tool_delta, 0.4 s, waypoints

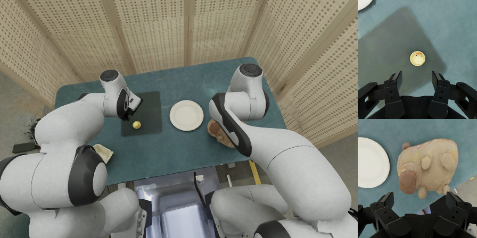R 215 797 389, 0 100 0, 89 0 -45, 85. L -268 901 457, 0 100 1, -47 1 -88, 50. Camera 1063, -1 90 43, 100 1 0

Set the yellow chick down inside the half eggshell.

done
